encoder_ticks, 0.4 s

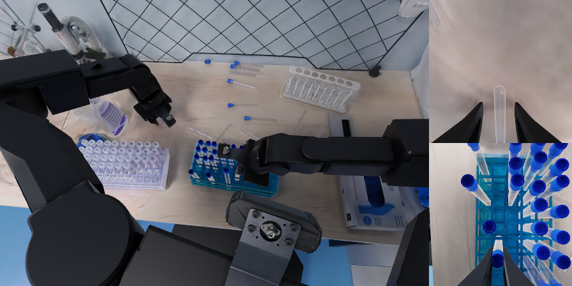R joints -80 19 102 -120 -73 -4 55, 370 64 105, -5 44 -89, 99 17 2, 11. L joints 81 -61 -103 91 4 -68 -6, 486 370 16, -2 -5 -100, -88 48 -1, 34. Torso joints 120. Base. Camera 160 35 722, 39 17 -91, 33 -94 -4
1138,2263,3214,678,1217,1998,2675,11,2967,1357,875,3086,2097,1274,1982,34,120,0,0,2048

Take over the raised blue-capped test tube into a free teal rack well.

1138,2263,3214,678,1218,1999,2675,0,2967,1358,870,3081,2097,1275,1982,36,120,0,0,2048
